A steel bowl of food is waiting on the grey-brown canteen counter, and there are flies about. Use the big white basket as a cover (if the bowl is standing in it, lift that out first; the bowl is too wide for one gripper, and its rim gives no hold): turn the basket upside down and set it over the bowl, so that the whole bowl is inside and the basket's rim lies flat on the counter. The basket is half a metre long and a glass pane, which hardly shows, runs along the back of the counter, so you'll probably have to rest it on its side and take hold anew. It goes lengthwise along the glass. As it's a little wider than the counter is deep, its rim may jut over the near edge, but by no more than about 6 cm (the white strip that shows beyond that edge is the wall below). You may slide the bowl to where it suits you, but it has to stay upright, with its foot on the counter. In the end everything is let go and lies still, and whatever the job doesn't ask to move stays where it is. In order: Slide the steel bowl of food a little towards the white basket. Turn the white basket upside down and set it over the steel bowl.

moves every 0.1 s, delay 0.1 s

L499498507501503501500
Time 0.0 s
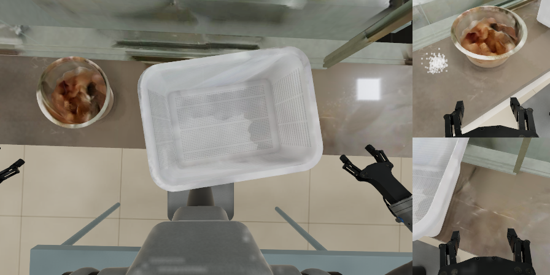C589 R605635247470559575593501536072e591626131 L363639244541560569587498450072e384604135

L498496514502506502500
L499504529504513506500
L499513539505518510500
L501518544505521513500
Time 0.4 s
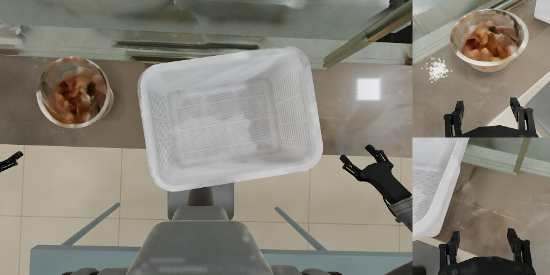C589 R605635247470559575593501536072e591626131 L362640253546560566579506439072e378603144

L501520545505522514500
L503520544504522515500
L503520542503522516500
L505517541503522516500
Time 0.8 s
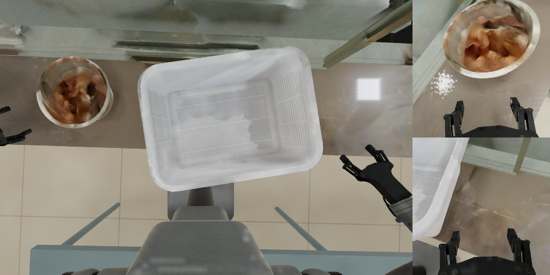C589 R605635247470559575593501536072e591626131 L363648271552566554552526418072e369598165

L505517539502522515500
L505515532501519512500
L504513526500516510500
L503509517499511507500
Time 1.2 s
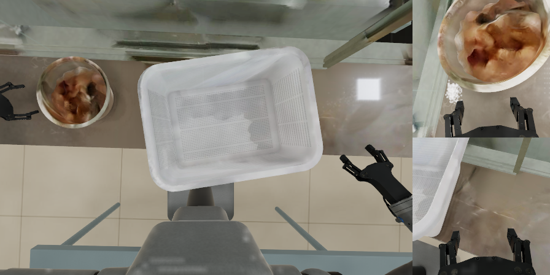C589 R605635247470559575593501536072e591626131 L365653286553575541519537409072e368592187

L503506511499507504500
L500504504500503502500e503492512
L499502501e502493505
L498500499
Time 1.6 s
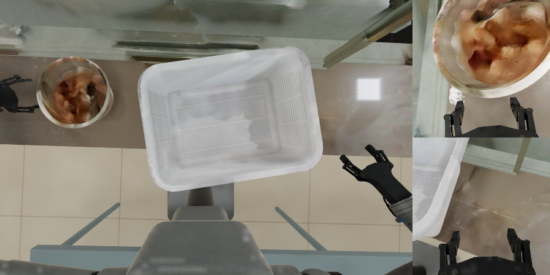C589 R605635247470559575593501536072e591626131 L366656290552578536508537407072e369589196

hold
hold
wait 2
L501504504499503501500
L503508508499506502500
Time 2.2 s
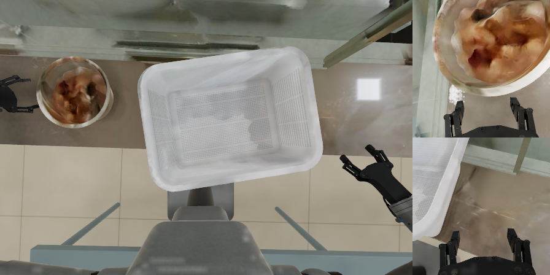C589 R605635247470559575593501536072e591626131 L366655290552578535508537407072e370588198

L507513510498510504500
L509516510497513505500
L512514510497512504500
L511512508498509503500e515497529
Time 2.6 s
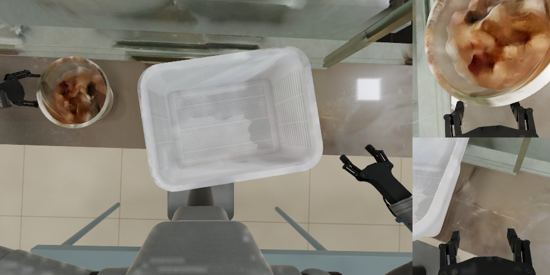C589 R605635247470559575593501536072e591626131 L370659295553581526492535407072e373588209

L508508506499506502500e512495520
L503505503498504503500
L505502501
L507502499500502500500
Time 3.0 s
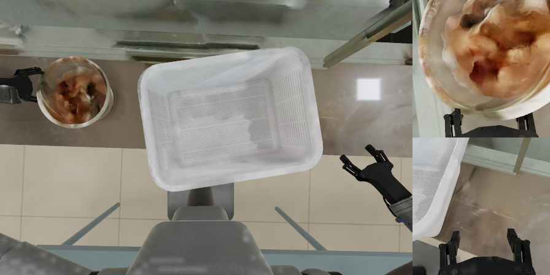C589 R605635247470559575593501536072e591626131 L373662297553582520483533407072e377587217

L512500498500503499500
L516499498500504500500
L519499498500504500500
L519499498500504499500
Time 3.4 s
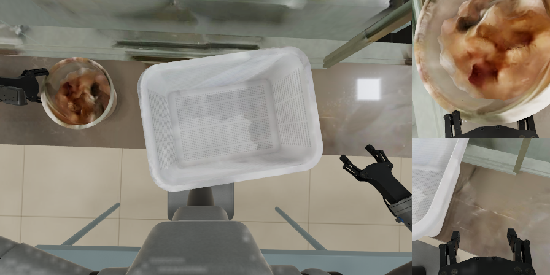C589 R605635247470559575593501536072e591626131 L378662296553583518479533408072e377585216

L519499497500505499500e501491499
L518499497500505500500e501491499
L518499496500505500500
L519499496500504500500
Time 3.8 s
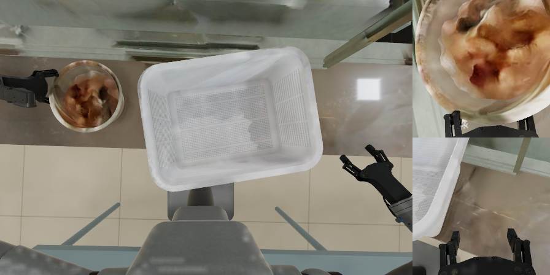C589 R605635247470559575593501536072e591626131 L385662295555583514473533409072e377583215

L518499496500504500500
L518499496500504499500
L516499496500504499500
L513500496500503500500
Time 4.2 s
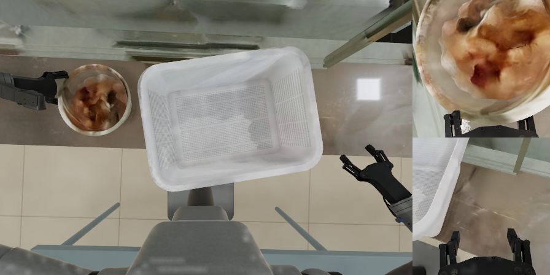C589 R605635247470559575593501536072e591626131 L392662294555583511468533411072e376581214

L509500498
L506499498500501499500
L503499499
L502500500
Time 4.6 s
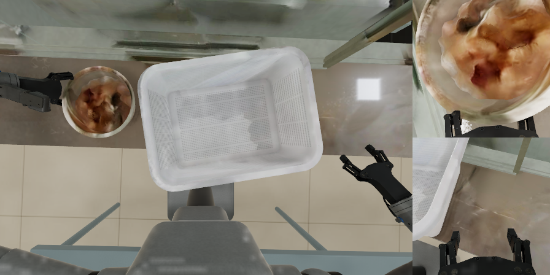C589 R605635247470559575593501536072e591626131 L395662293555583510466533412072e376581213

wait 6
L499499500
L497498501
R501498502499499498495e507484495 L491493504501501500495
R501497504499498497495e512478494 L485490507502500500495
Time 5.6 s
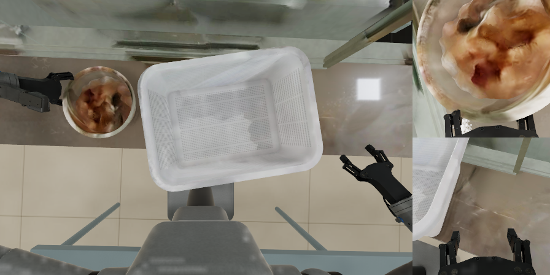C589 R604634247470559575593501536072e592625131 L395661293557582509466533412072e376581213

R501497510497491489495 L479481511507499499495
R501494519497486482500 L476473513511500497500
R498492525500482478500 L481470510514499495500
R496494527502480477500e531468519 L489473505515499495500
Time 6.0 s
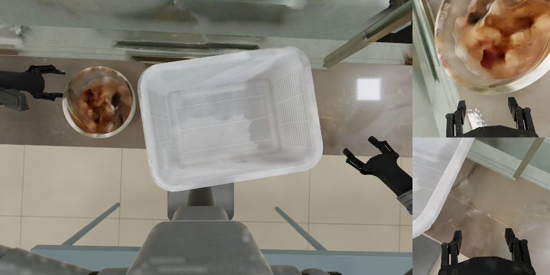C589 R605632253472566570586484549066e602616134 L388653297559578518467545417067e376581212

R495496527505480477495e524471516 L500474497516500494495
R494499526508481477495 L507475494517501493495
R493500526511481479494 L514476490517501492494
R491501525513480481500 L517478487517501493500
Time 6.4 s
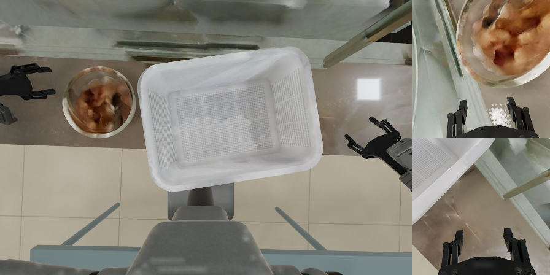C589 R603630264475567570557452566061e611607141 L388644296565567535471565430062e370584199

R492502524515480484500 L523479483517502492500
R491503523517480485500 L527480481517502492500
R491505521518480487500 L531484477516501492500
R490505520518479490500 L533485474516501492500
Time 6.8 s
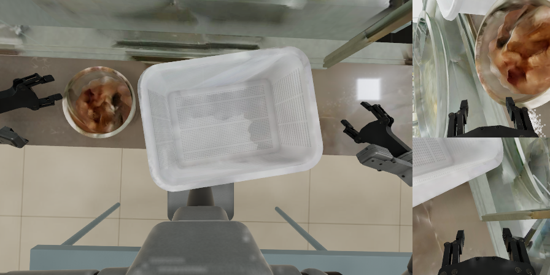C589 R599630275468556577522425563059e613607145 L398637289572551547476582448059e368595180

R491506518519479492500 L537488471516502492500
R490507517520478494500 L540489470516502492500
R489509515519478497500 L544493467516501492500e520537455
R489509513518478499500 L547497465515501492500e526539456
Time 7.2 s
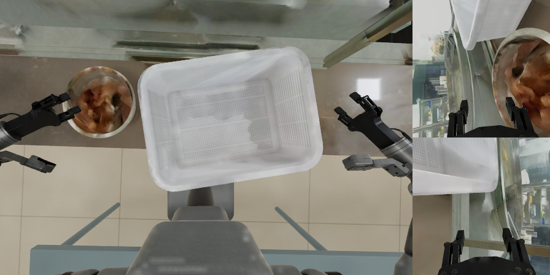C589 R594632282448536577495408539059e616607152 L413633277578531555484594470059e372610162

R492508510514483501500 L540500470510501494500
R494506508510487502500 L532500477508501495500
R496503505506491502500 L521499486506500497500
R498502504504495501500 L514500492503500497500
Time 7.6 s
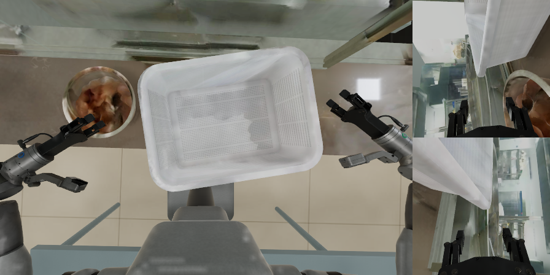C589 R590635285430521568489402519059e620608164 L428633266580517557490598484059e381623149

R499501502502498500500 L506499497
Re502493503
Re502492502
hold
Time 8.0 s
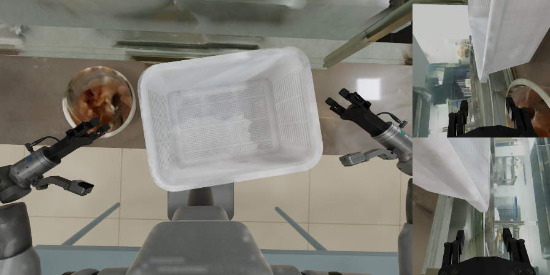C589 R589635286428518566489402516059e621607166 L431633265581515557492599486059e384625147

hold
hold
hold
R497501501501498501493 L505502498501500500493
R495502502502495502493 L510503496502500500493
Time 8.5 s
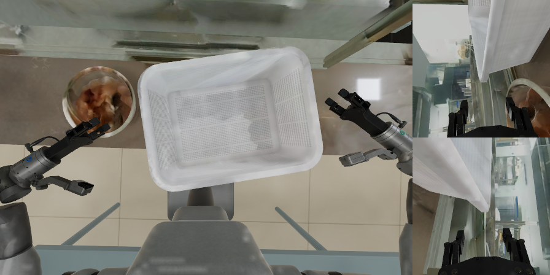C589 R589635286427518566489402516058e622606168 L431633264580514558492599486058e385626146

R491504502502492502492 L517504493503500498492
R489505503503491503500 L522504492504500497495
R489504503503492503495e508464535 L522504492504500497494e514510491
R491503503503493503500e504486526 L520503492503501497500e510505492
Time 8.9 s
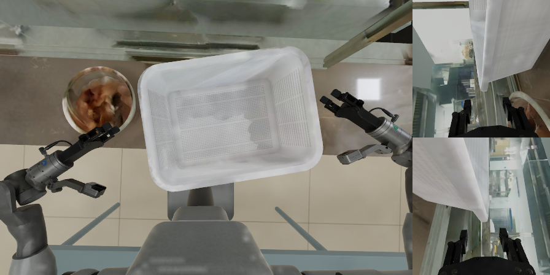C589 R585636287420512559493401510048e623604175 L438635262581510558494599491049e391632143

R488507502502490502495 L526506489503501497494
R482500506506489506500 L532507487504500497500
R481490511508491507495e493527522 L535503487504500496495
R484491508505493505500e498503522 L533501488504501497500e517505489
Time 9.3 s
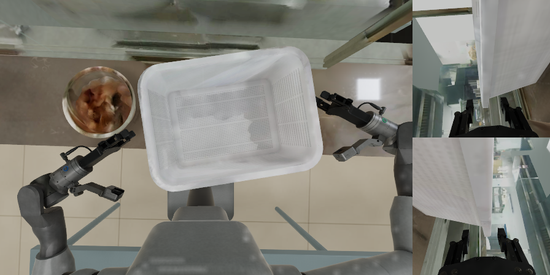C589 R579639287412506547496400505043e621610183 L449638258581505559497600496042e399637139

R489497504503495502500 L527499491503501498500e505496492
R491498503502497501500 L522501492
R494498502 L515501495
R496499501 L509500497
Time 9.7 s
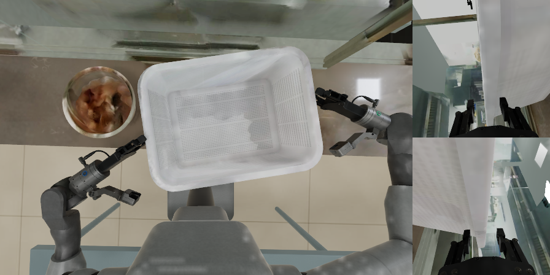C589 R575637288409501542499400500041e621612189 L459638255582501558499600500040e403638136

R497499500500499501460e502493503 L504501499500500499460e494493499
R498500499500499501460e502493503 L501502499500500500460e493493499
R501500500500500500473 L501503499499500500473
R501499500500500500493 L500501500499500500493
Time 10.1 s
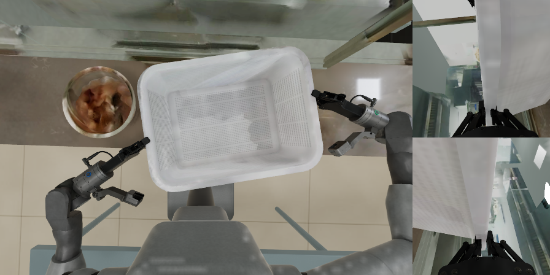C589 R574638288409501541500400500008e621610190 L461638254582500558499600501008e403637136

R501498501500500500492 L500500500500500500493
R501499500500500500492 L500500500500500500493
hold
hold
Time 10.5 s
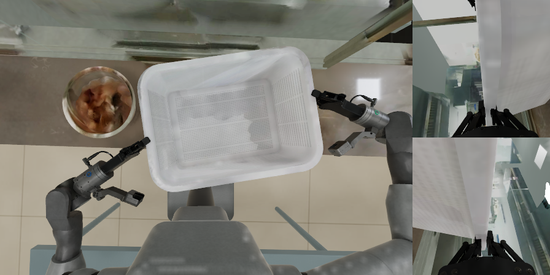C589 R574638288409501541499400501008e621610190 L461638254582500558499600500008e402637136

hold
hold
R497496501 L496496501499501500493
R493493502499501500492 L492492502498502500493
R489489503494502500492 L488486506495504500493
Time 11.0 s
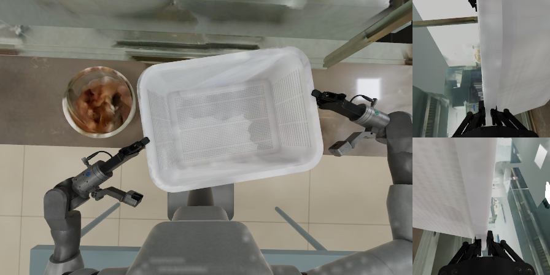C589 R573637289409501541499400501008e621609189 L460637254582501557500600499008e399634137

R488488502491502499492 L486481508491507500493e451465524
R490487500488501499492 L488477510488509500493e445453534
R493490499485502499492 L491477511485510500492
R497492497484502500492 L495476511484511501492
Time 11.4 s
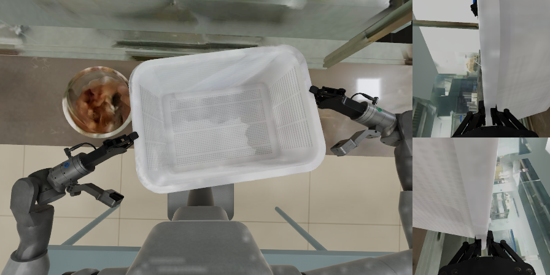C589 R569632289410508543499401517008e623601187 L456628257588506547502599483008e382621148

R499495497483502501492 L497475511483511501492
R500497496483501502492 L499474510483510501492
R501497495482501502492 L500473510483510501492
R502499494481501503492 L503468511481510500493
